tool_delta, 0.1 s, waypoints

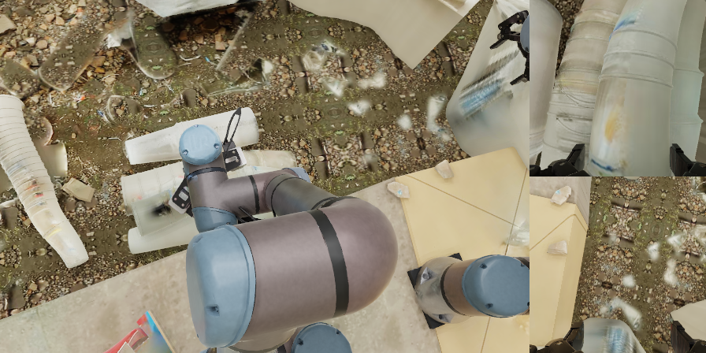R 690 881 530, -10 99 -5, -41 0 91, 87. L 50 1137 275, 9 99 -4, 38 -7 -92, 87. Camera 1251, 16 95 27, 99 -16 0

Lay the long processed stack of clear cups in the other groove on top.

R499500499500500500501 L500499462499500499501
